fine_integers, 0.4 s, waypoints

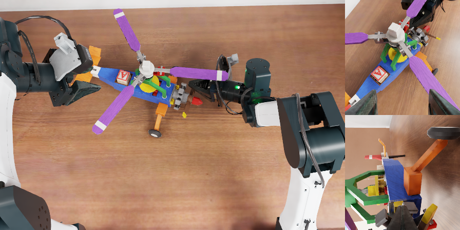R 428 -45 85, 34 92 -21, -7 -20 -98, 0. L 358 196 270, 31 -70 -65, -93 -38 -3, 50. Camera 24 20 904, 36 0 -93, -3 -100 -1
42777,-4515,8509,-17681,3071,-2587,0,35838,19555,27016,20690,-14147,9878,4953

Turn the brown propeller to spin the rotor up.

39896,-3662,3700,-18496,3287,-2427,0,35824,19543,27034,20705,-14126,9866,4978
